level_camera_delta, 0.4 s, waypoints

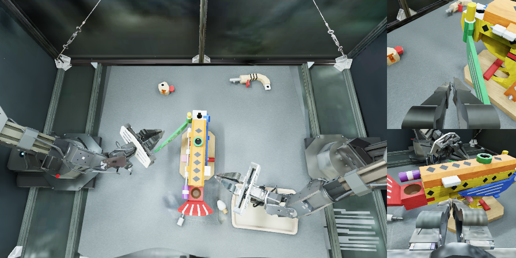R 72 700 82, -84 37 39, 41 -2 91, 0. L -115 729 232, 64 54 55, 65 0 -76, 0. Camera 828, 0 95 32, 100 0 0

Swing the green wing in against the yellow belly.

R500500500500500500500 L532496467500501499500
